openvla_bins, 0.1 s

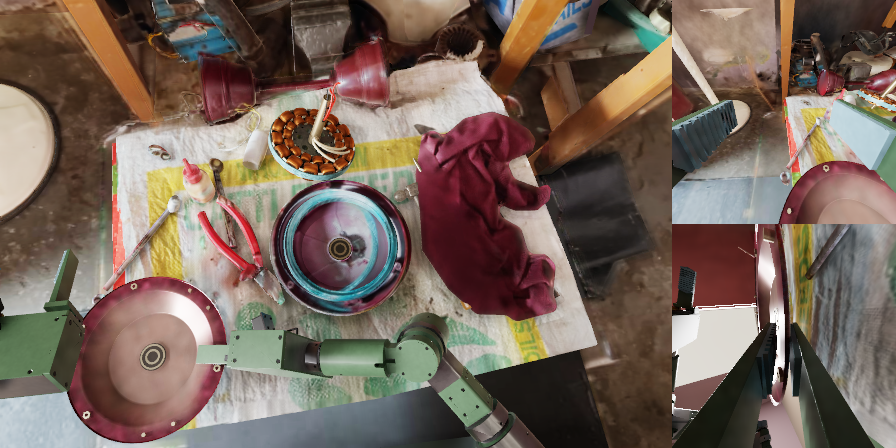R -171 178 643, -93 9 36, 36 35 86, 11. L -362 51 557, -10 -74 67, 99 -9 6, 86. Camera 743, 4 -34 -94

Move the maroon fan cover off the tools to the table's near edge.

126 132 129 129 129 123 0 128 128 128 128 128 128 255
